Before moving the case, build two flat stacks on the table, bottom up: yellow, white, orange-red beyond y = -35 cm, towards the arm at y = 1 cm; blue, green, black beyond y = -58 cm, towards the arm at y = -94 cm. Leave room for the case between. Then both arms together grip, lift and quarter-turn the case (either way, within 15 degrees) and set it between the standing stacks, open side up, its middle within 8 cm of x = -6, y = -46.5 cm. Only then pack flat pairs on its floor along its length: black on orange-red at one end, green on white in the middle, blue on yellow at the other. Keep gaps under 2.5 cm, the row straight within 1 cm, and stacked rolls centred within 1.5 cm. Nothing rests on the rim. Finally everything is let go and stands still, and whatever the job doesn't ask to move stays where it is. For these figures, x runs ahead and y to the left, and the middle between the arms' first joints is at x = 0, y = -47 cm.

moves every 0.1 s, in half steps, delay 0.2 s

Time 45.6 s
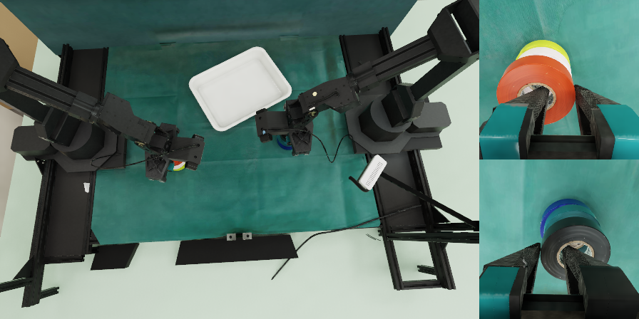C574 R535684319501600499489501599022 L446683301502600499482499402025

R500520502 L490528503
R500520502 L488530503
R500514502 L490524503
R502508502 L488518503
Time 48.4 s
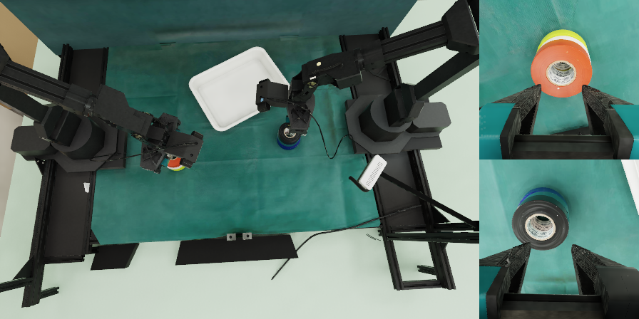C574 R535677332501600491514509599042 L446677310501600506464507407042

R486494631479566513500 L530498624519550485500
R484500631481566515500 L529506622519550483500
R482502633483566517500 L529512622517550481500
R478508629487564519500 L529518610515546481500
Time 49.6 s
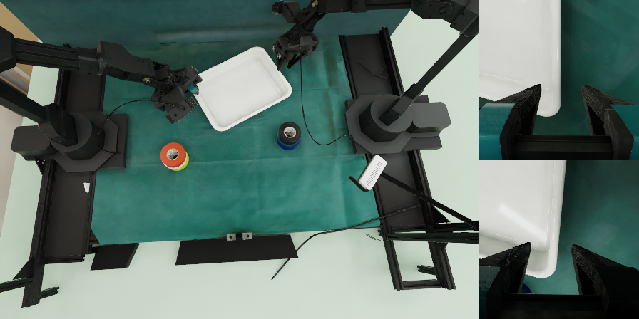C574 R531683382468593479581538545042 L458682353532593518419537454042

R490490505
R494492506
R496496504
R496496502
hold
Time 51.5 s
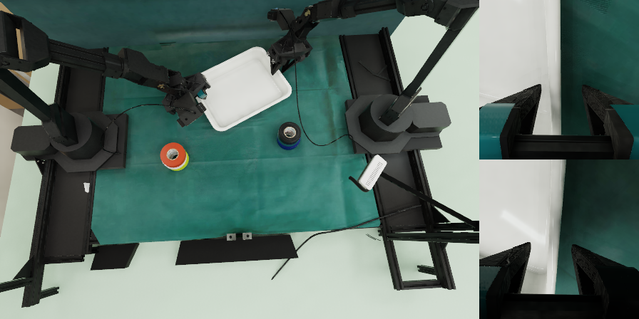C574 R527691383466592481581539544042 L462694356531594517418535455042

R503520486 L514500507
R505514486 L512494505
R507512488 L510492505
R507510488 L510492503
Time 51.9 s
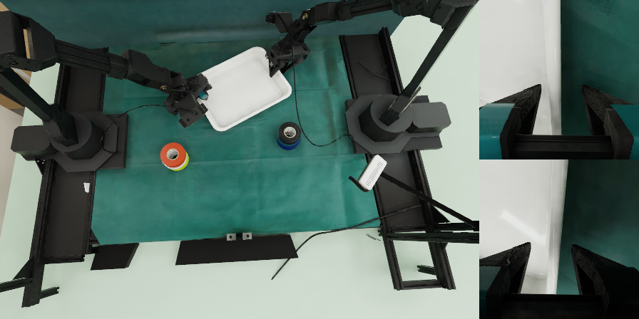C574 R526693383466592481581539544042 L462696356531594517418535455042

R507510488 L510492503
R507510488 L510492503
R505506490 L506494502
R504504494 L504494500
R502502496 L504496500
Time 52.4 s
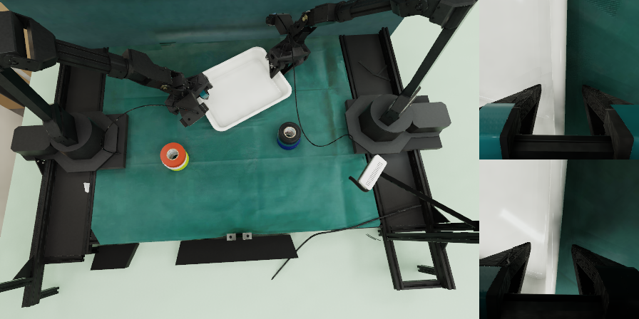C574 R526694382466592480581539545042 L463696357531593517419536454042

hold
hold
hold
hold
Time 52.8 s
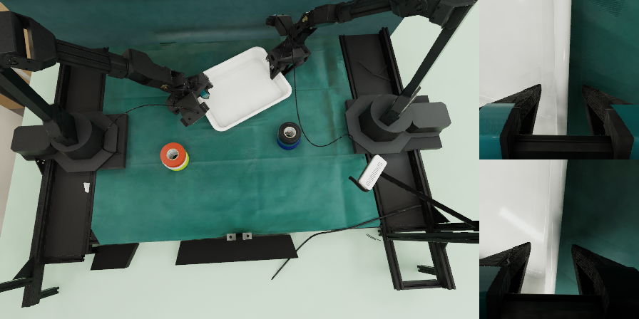C574 R527694381467592480581539545042 L464696357532593517419536454042

R500500500502498500460 L500500500500498500460
R500500500502498500460 L498500500498498500460
R500488500500500500472 L500488500500500500472
R500476502500500500492 L500474500500500500492
R502462502500500500493 L498462500500500500495
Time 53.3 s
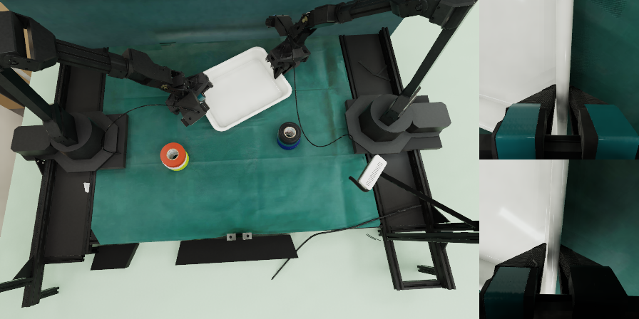C574 R527695381467592480580539545009 L464696357532593517420536453009

R500448504502500500493 L498450502500500500495
R500460506 L498464502500500500495
R498476506 L498478502
R498486506 L496492502
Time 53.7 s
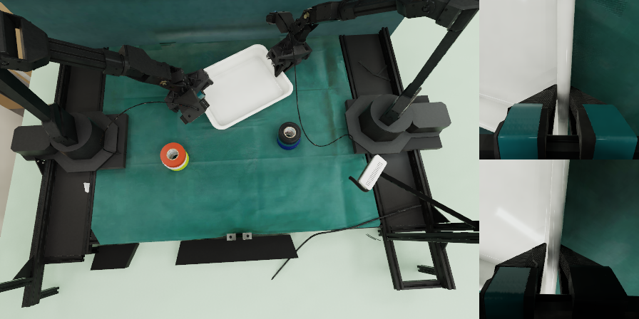C574 R527690380467592479581539545009 L464690357532593517419536453007

R498488506 L498492502
R498488506 L498492502
R498488506 L496494502
R500490506 L498496502
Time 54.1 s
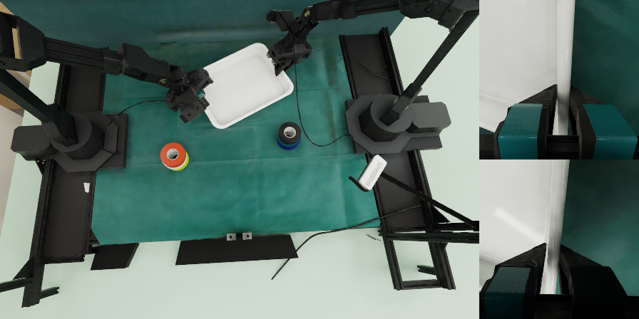C574 R527689380467592479581538545009 L464689357532593517419536453007

R500494506
R498496504
R498496504
hold
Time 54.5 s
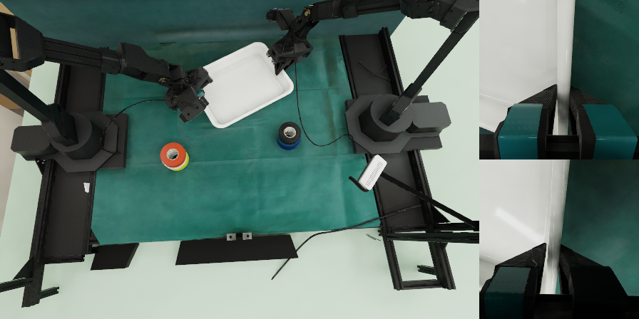C574 R527688381468592480581538545009 L464689357532593517419536453007

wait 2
R496476502500496502492 L499478488500496500495
R494452502500490502492 L501458476500490500495
R486432499500480500493 L507442452500480500495
R482426497500472500493 L512438433500470500495
R474446494498464500493 L515454415500462500495
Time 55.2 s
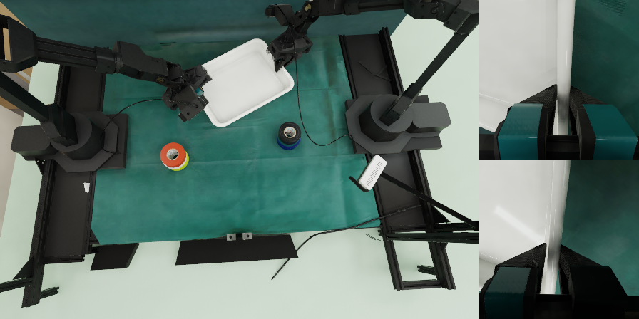C574 R526683381468592479578538549009 L464684355532593519421537450007

R466462492498458500493 L518472407500458502495
R459482489498456500493 L520486405500456502495
R455496487498456500493 L524492405500456502495
R453502485498456500493 L528500408500456504495
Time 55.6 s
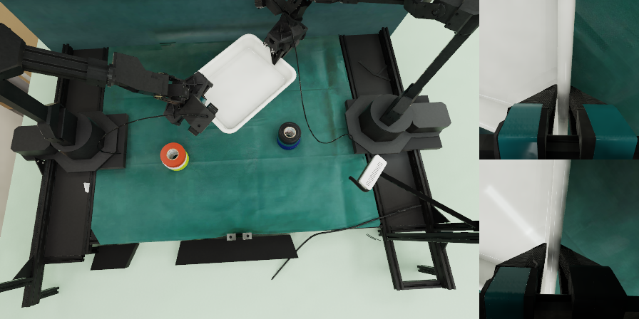C574 R523674380472592474567538563009 L467675343529593525433538436007

R451506483498454498493 L532502408500456504495
R447504479498454498493 L534504410500454502495
R446506473498454498493 L536504410500454502495
R442506466498454498493 L537502414500456502495
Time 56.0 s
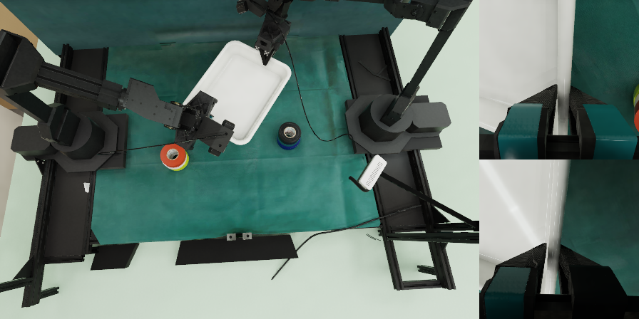C574 R514672378481592467545538581009 L472673325519593532455537419007

R442504464498454498493 L539502416500456502495
R440504460498454498493 L543500420500454500495
R439504456498454498493 L545500421500454500495
R437506448498454498493 L545500425498454500495
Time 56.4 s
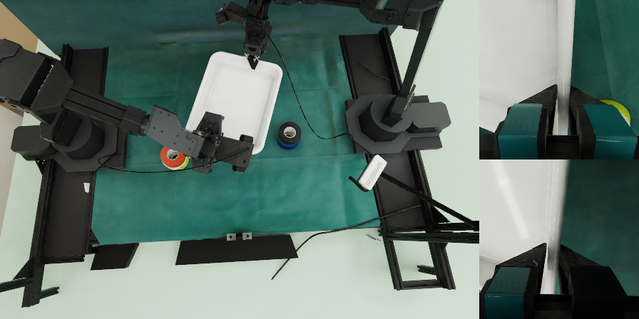C574 R505671374491593463521538590009 L479673311509593537479538410007

R437510446498454498493 L544502429498456500495
R435518442498454498493 L546510433498456500495
R436526438498452496493 L548520435500454500495
R442540436498456498493 L544534443500458498495
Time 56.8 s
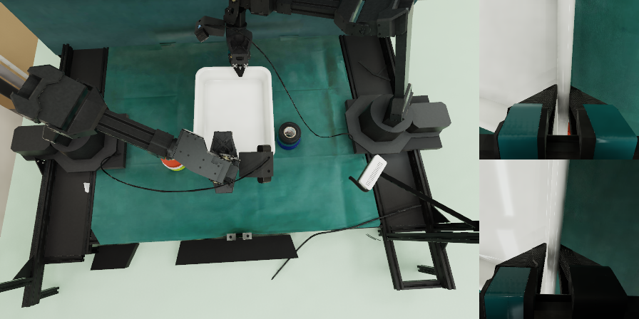C574 R495671368500593462499538593009 L486673301499593538501538407007

R448554437498460498493 L539546448500464498495
R461560450498470498493 L530552462500474498495
R470562460498478498493 L522554471500480498495
R484560471498488498493 L513552481498490498495
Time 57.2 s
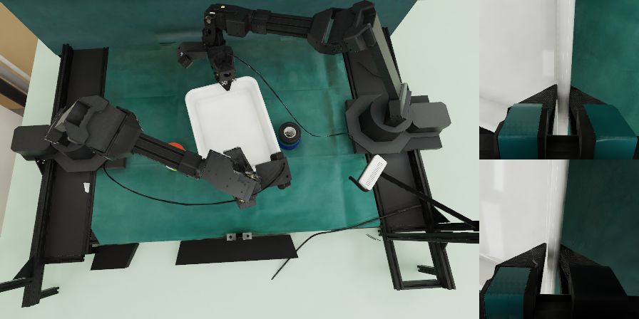C574 R485677359510593464475538589009 L493679292489592537525538411007

R491558479498494500493 L509552489
R497550486 L506544492
R501546488 L504540494
R501534488 L504528494
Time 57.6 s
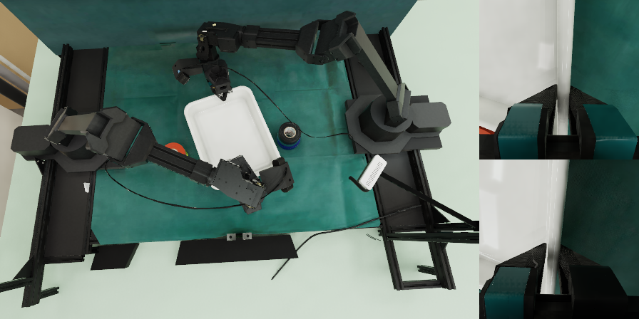C574 R482688355514593465467538587009 L495690289485592536533539414007

R501528490 L504520496
R501518490 L502512494
R501512490 L502506494
R501508490 L504502494
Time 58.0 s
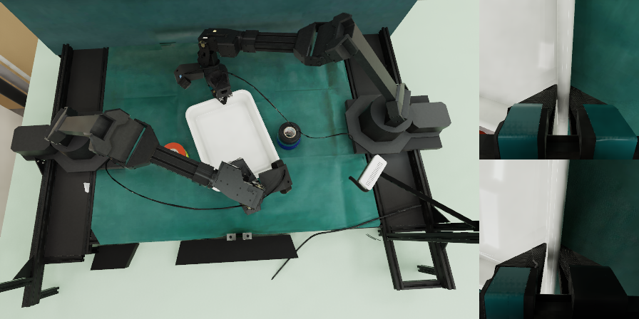C574 R482692355514593465467538587009 L495694289485592536533539414007

R501506488 L504500494
R501506488 L504500494
R501506488 L504500494
R501504490 L504500494
R499502490 L502500496
R498502492
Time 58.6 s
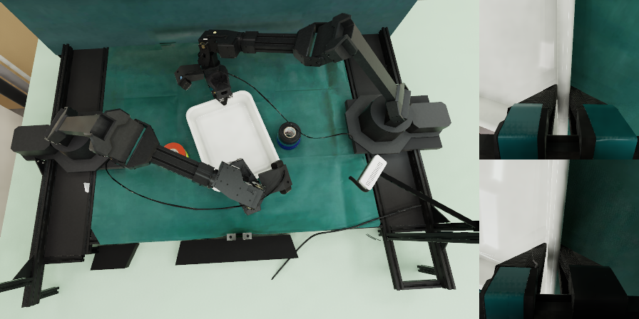C574 R482693355514593465467538587009 L495695289486592535533538414007

R498500494
R498500496
hold
hold
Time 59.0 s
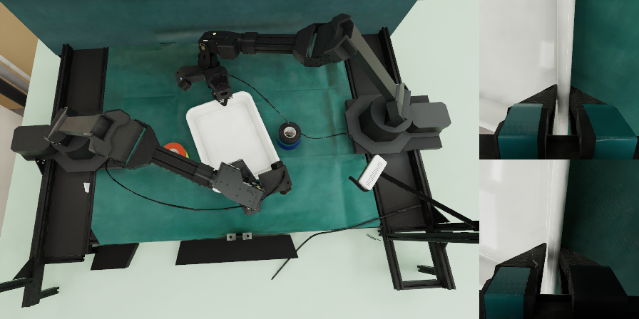C574 R482694354514592465467538586009 L495695288486593535533538413007

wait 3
R500498498500500500535 L500498502502500500537
R500496498500500500535 L500498502502500500537
R500498500500500500526 L500498502502500500527
R502498508500502498507 L500498502500500500508
R501498512
R501498512
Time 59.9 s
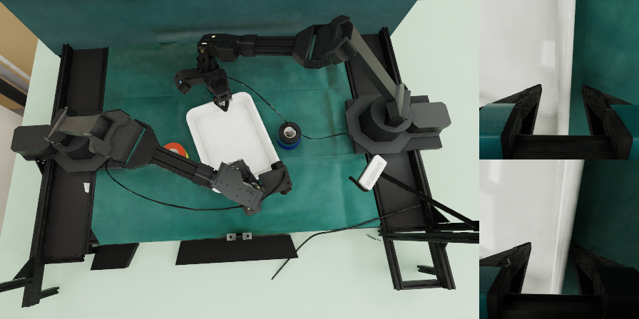C574 R482694352515592465466538586042 L496695288486593535533538413042

R493470518502502504500 L508464493500500498500
R485438523502502506500 L517432483498500494500
R486404531504506506500 L516402473496506494500
R490382535504510506500 L508390464496512496500
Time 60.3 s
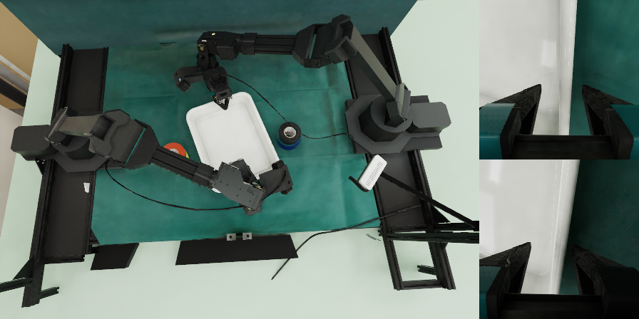C574 R481692354514592465466538586042 L497692288487593535534537414042

R531398510508530506500 L471410476492530496500
R540428498507530508500 L457444489492532494500
R572448472511544509500 L425456507489546491500
R601472450514556505500 L398470526484560493500
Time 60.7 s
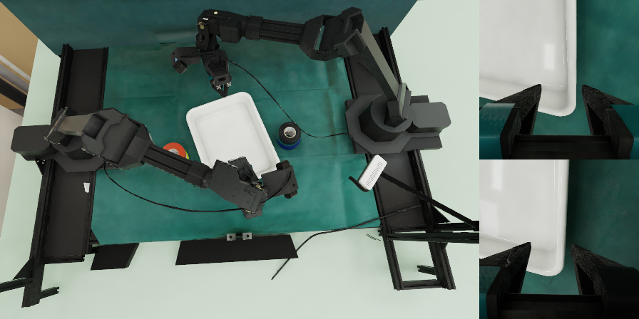C574 R483678357509593465476536590042 L496679285491594534525535410042

R624480437518568503500 L378478535480570495500
R631492428520568501500 L369492540478570497500
R633504424518566499500 L367502542480570499500
R633510426518564497500 L369510544480570503500
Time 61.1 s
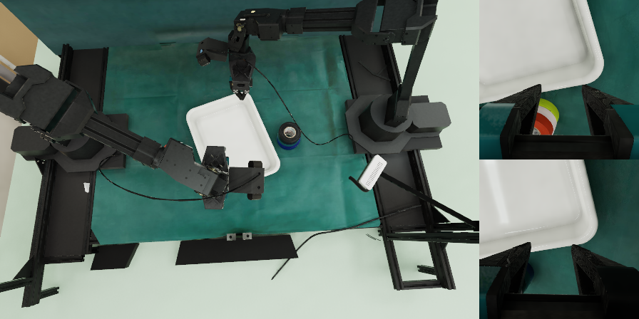C574 R499673350496596473511527596042 L478674290505597526491526404042

R635512428520566495500 L371512548480568505500
R631518430518564493500 L375518550480564507500
R626526434519560491500 L377526547479562509500
R595536454515544491500 L408534534486548507500
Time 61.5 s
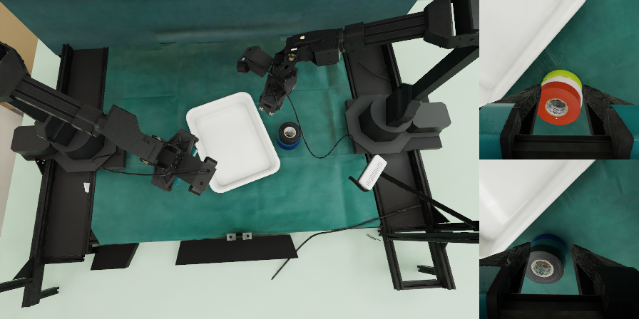C574 R522673338489598487553517583042 L456673297512599510448514416042

R566540470510528493500 L437538520490532507500
R535532488506514494500 L467530508494516506500
R520522497504504494500 L484522501496504506500
R512516501504498496500 L492514500
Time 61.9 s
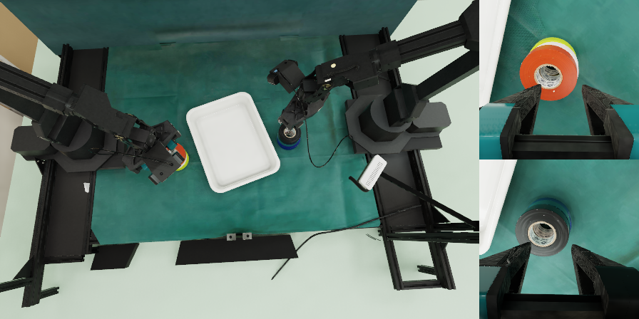C574 R535676330489599496574511567042 L442676303511599499427507432042

R508512500 L494512498
R508512500 L494512500
R508512500 L494512500
R506512500 L496512500
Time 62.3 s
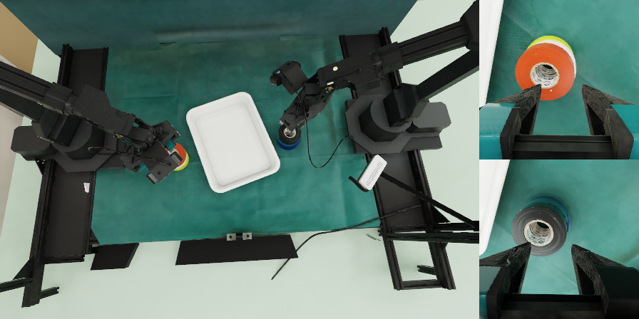C574 R537677329489599498576510565042 L441677303510599498425506434042

R504508500 L496510500
R504508500 L498508500
R502504500 L498506500
hold
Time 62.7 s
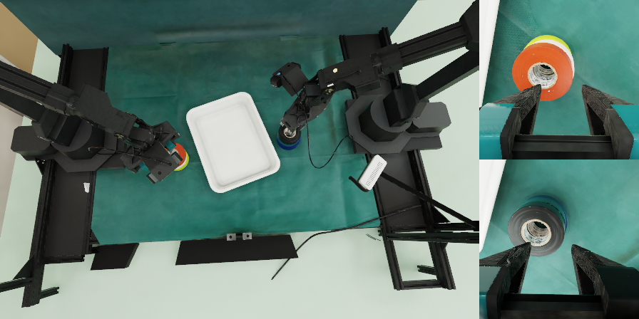C574 R537678329490599498575509566042 L440678303509600497425504434042

hold
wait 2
L502514500502502504500
L502528500502502506500
L500528500502500506500
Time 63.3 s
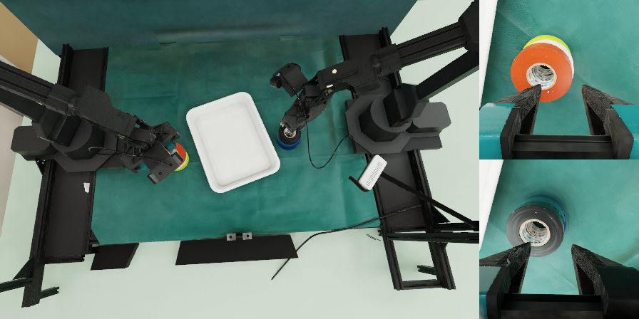C574 R538678329491600498575508566042 L440679303508600497425504434042

L502524502502500506500
L500522502502500506500
L500520500
L500516500502500504500
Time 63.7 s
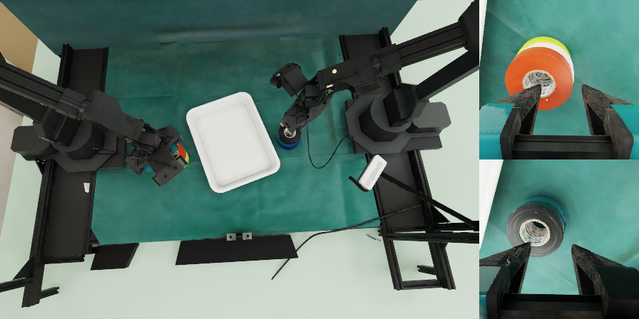C574 R538678329491600498575508566042 L440684303504600498425502434042

L500514498
L498516500502500504500
L500514498
L500510500
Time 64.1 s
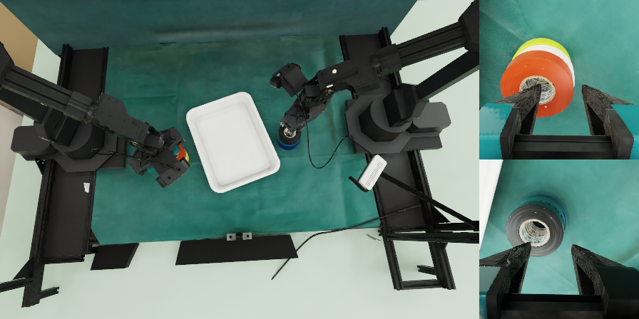C574 R538678329491600498575508566042 L440686303501600499425500434042

L500504500
hold
hold
hold
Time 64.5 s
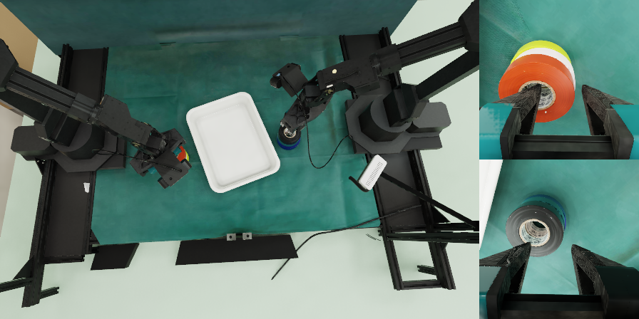C574 R538678329491600498575508566042 L440688303500600499425500434042

L498500500500498502460
L500500500500498500460
L498500500500500500472
L500500500500500500477
L500500500500500500477
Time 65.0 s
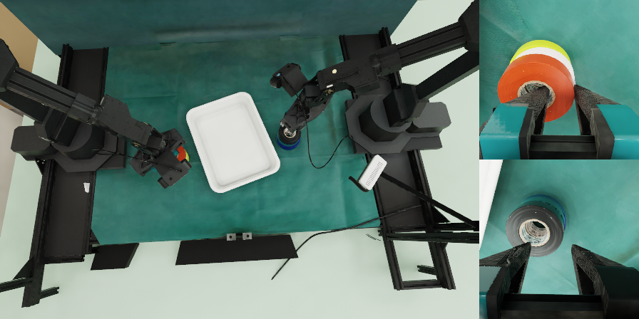C574 R538678329491600498575508566042 L440688303500600499425500434024

L500500500500500500477
L504476498
L508452496498500498490
L539418492498500494490
L567394488497500490490
L611416487499500490490
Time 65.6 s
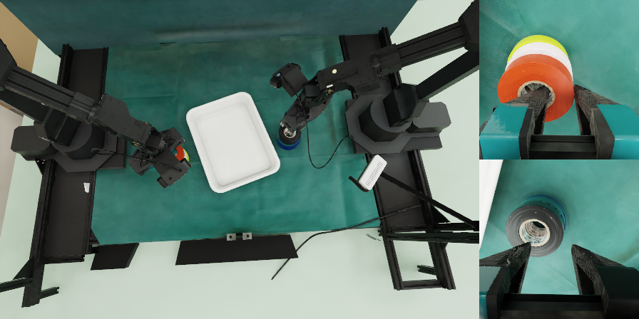C574 R538678329491600498575508566042 L439687304498600500425498434024

L643444485498500492490
L661482484
L663500484
L659520484
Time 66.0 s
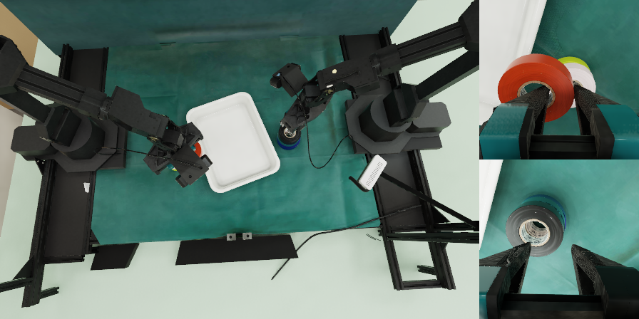C574 R538678329491600498575508566042 L458674301501600499425500434024

L653536483500500500490
L615540487
L577536491
L542512495
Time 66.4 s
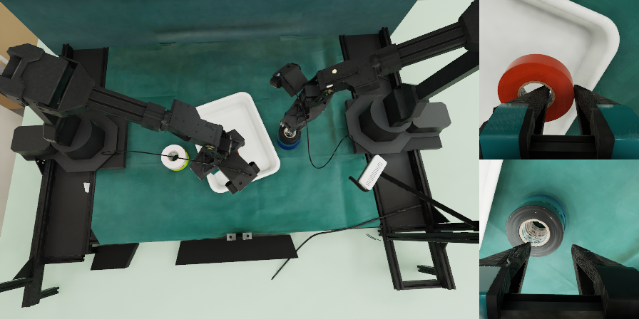C574 R538678329491600498575508566042 L484681298499600500425499433024

L524494495498502494490
L516482497498502494490
L514478497498502494490
L514478497498502494490
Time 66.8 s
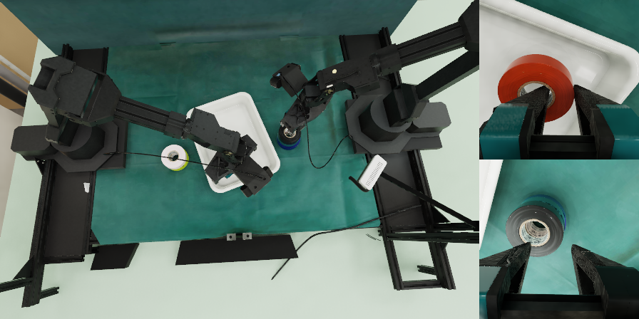C574 R538678329491600498575508566042 L489687298498600500426498433024

L512478497498502494490
L508484498
L506486498
L504488500
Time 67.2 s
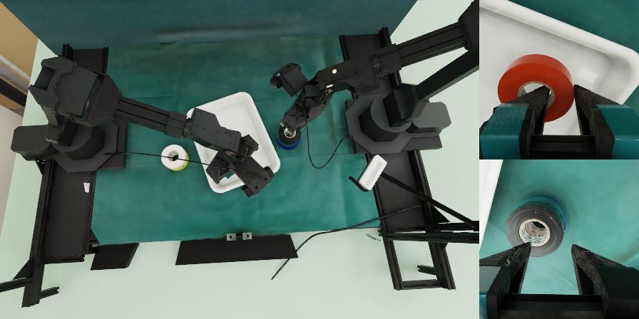C574 R538678329491600498575508566042 L490686298499600500425499434024

L502488500
L502490500
L502492500
L502492500
L502492500
L502494500
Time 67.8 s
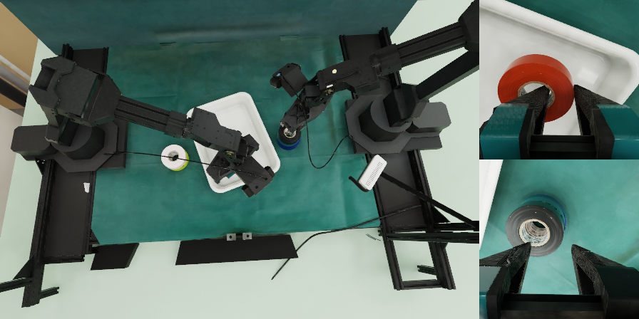C574 R538678329491600498575508566042 L491685297500600499425499434024

hold
hold
hold
R500512502500500496500 L500520498
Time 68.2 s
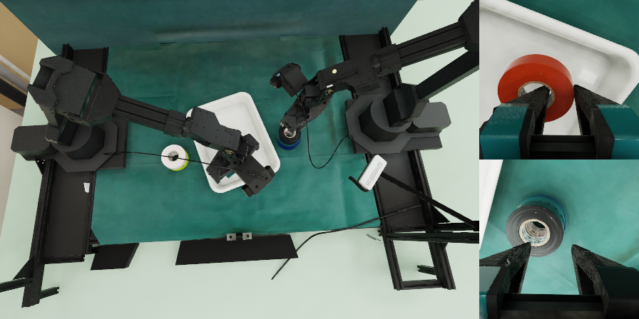C574 R538678329491600498575508566042 L491685297500600499425500434024

R502522502500500494500 L502538500
R500524504500500492500 L500548500
R500520504 L494556502502500508490
R502520504500500494500 L490560503501500510490
R502522504 L488558503501500510490
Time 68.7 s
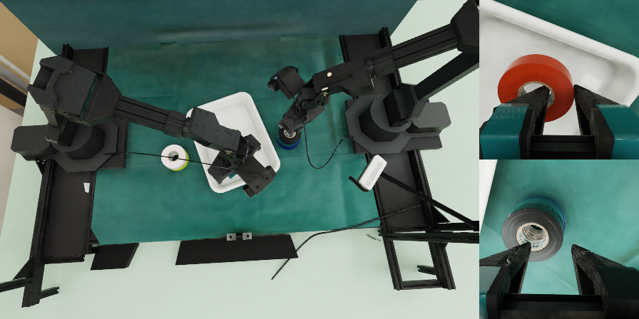C574 R538682329494600499575505566042 L493686297504600498425502434024

R502522504500500494500 L490550503502500506490
R502518504 L488548503502500508490
R504516504500502494500 L486550503502500508490
R502516504 L486550503502500508490
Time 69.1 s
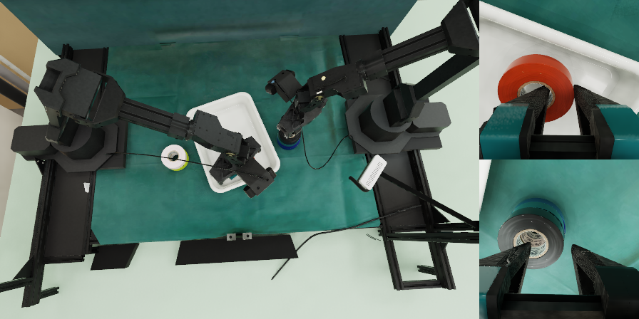C574 R538685329497600499575503566042 L493689297503600498425501434024

R502516504500500496500 L488550503502500508490
R500510504 L486544505504500508490
R502506504 L484540505504500508490
R502502504 L486534505502500508490
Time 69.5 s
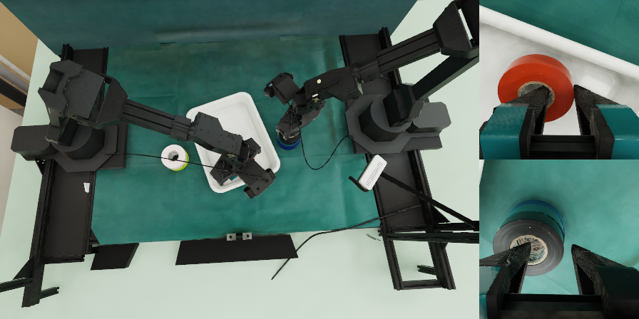C574 R538688329499600499575501566042 L493692297503600498425501434024

L486534503502500508490
L486534503502500508490
L486534505502500508490
L490526503502500506490
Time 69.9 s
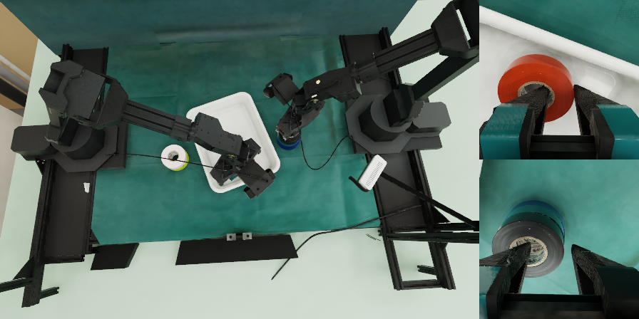C574 R538688329500600499575501566042 L493693297503600498425501434024

L494514504
L496508500
hold
hold
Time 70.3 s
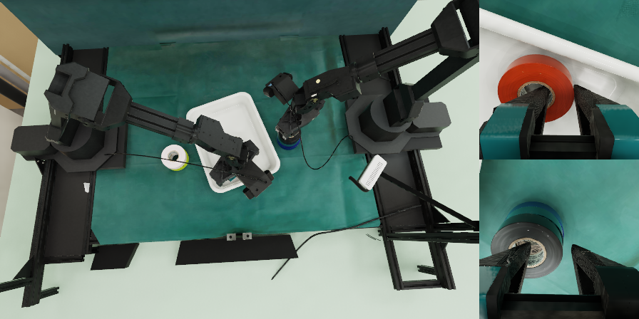C574 R538688330500600499575501566042 L492697297500600499425499434024

hold
hold
R500500498500500500460 L500498500500500500519
R502500498500500500460 L500498500500500500519
R500500498500500500472 L500498500500500500516
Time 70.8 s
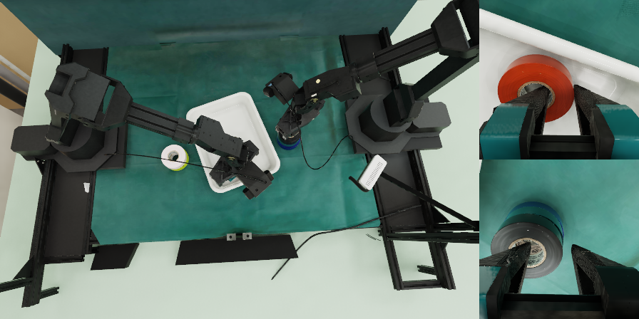C574 R538688330500600499575501566035 L492697298500600499425499434025

R502500498500500500480
R500500500500502500480
R502500500500500500481
R496484500 L506470498500500498500
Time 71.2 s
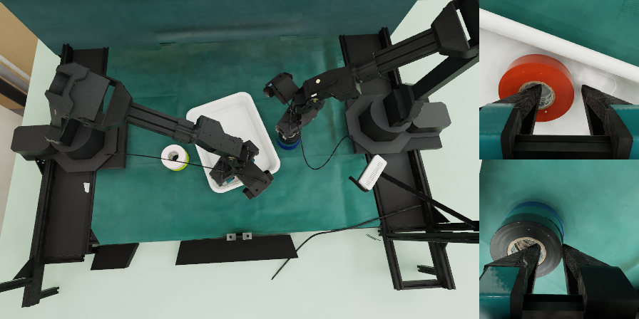C574 R538688330500600499575501566021 L491697298500600499425499434042

R492466498500500502490 L512442497498500494500
R486440497 L502414498498500492500
R482420495 L490392499499500490500
R452416473500502508490 L444404503499500490500
R421418451499500510490 L401430510498500492500
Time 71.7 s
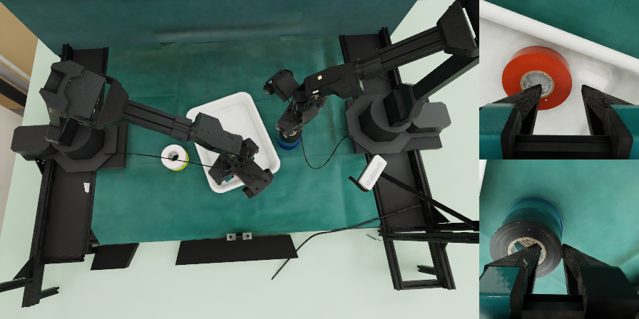C574 R538683330501600499575500566021 L491691298499600499425499434042

R400444434498498508490 L373458510498500494500
R392470429 L363476508
R390496429500500500490 L359488507498500494500
R390508429 L359496509
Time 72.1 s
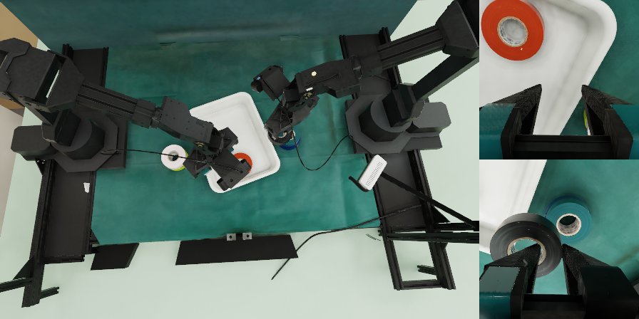C574 R526672322497600498576503565021 L474680301502600499425501434042

R400522434500498498490 L365506510498500494500
R407532440 L371516508
R434534458 L408526504498500496500
R456530471500500500490 L440532502
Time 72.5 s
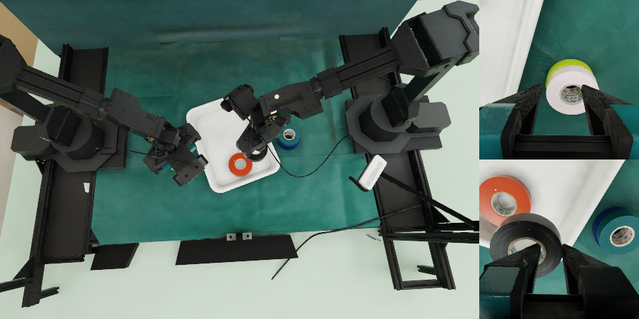C574 R508675311500600499576501565021 L451679303506600498425503434042

R475514484 L470524500
R485500491 L486514499
R490490493 L492506498
R490488495 L494506498
